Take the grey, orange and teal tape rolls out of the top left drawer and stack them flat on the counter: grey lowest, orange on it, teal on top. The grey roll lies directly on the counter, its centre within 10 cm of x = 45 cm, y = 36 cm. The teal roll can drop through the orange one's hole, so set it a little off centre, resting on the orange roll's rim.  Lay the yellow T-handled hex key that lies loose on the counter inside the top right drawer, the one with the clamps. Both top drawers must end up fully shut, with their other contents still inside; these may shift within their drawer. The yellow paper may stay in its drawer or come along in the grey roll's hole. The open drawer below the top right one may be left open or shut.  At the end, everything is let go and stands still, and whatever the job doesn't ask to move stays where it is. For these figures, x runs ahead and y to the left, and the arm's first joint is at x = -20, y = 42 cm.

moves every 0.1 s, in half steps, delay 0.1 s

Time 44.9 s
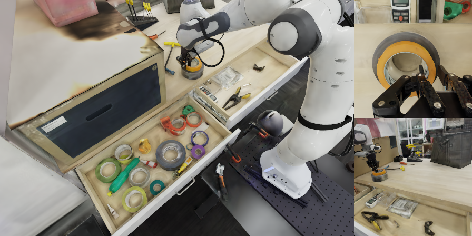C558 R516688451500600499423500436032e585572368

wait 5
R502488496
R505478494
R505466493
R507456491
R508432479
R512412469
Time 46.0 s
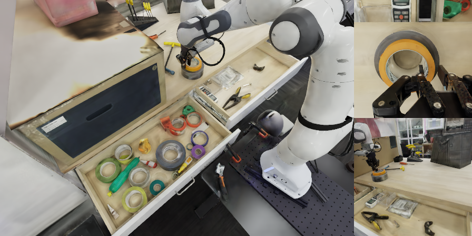C558 R516685452499600500423500436032e586571366

R514420447498500498508
R518434428496502498508
R523466406496502498506
R526488392
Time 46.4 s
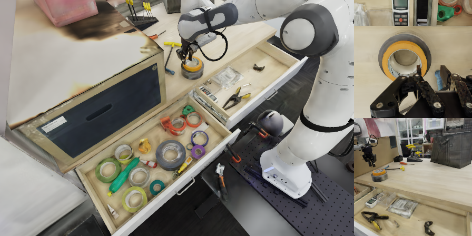C558 R516675447499600501424500435041e589566361

R525500386
R523504388
R521504390
R518504391
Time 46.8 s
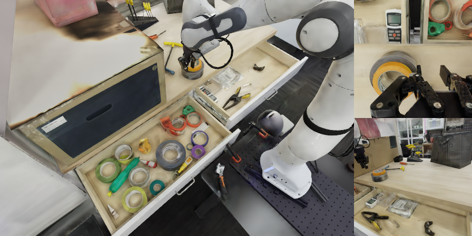C558 R519676433501600499424500435040e593561354

R516504393
R512506395
R506508396
R502510396500504500500
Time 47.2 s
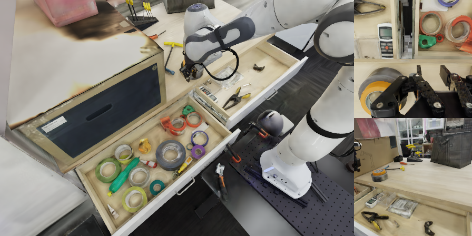C558 R520678418501600499424500435040e596557346

R494512397
R487514400498504500500
R485516404
R480518407
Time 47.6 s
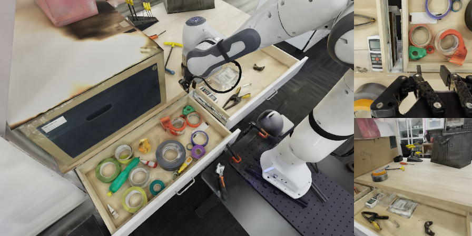C558 R519682403502600499424501435040e598556341

R476520409498502500500
R474522412
R470522412
R468524412496504500500
